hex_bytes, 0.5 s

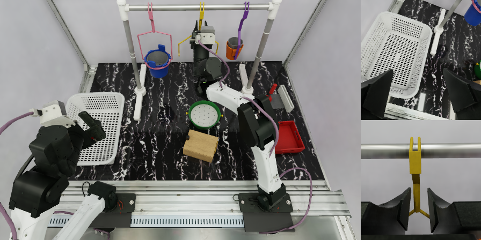R 65 451 682, 1 -61 79, 100 1 0, 29. L -310 544 300, -18 33 93, 95 -20 25, 85. Camera 850, -2 86 51, 100 2 0

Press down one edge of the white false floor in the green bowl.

7E58295ED7FB7A8832A63800800800800800800000
